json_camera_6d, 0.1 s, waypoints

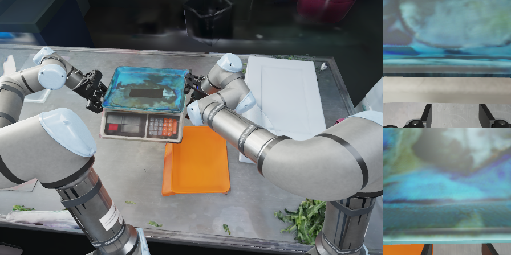R -15 -69 989, -47 47 75, 10 -81 57, 59. L -356 -90 1015, 53 52 67, -10 82 -57, 58. Camera 956, -3 -56 -83
{"right": {"position": [-0.015, -0.069, 0.989], "rotation": [-0.876, -0.347, -0.336, 0.103, -0.815, 0.571], "gripper": 0.059}, "left": {"position": [-0.356, -0.090, 1.015], "rotation": [0.842, -0.239, -0.484, -0.095, 0.817, -0.568], "gripper": 0.058}}

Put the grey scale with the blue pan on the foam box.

{"right": {"position": [0.018, -0.093, 0.979], "rotation": [-0.869, -0.345, -0.354, 0.101, -0.825, 0.556], "gripper": 0.059}, "left": {"position": [-0.312, -0.111, 1.010], "rotation": [0.836, -0.236, -0.495, -0.102, 0.820, -0.563], "gripper": 0.059}}
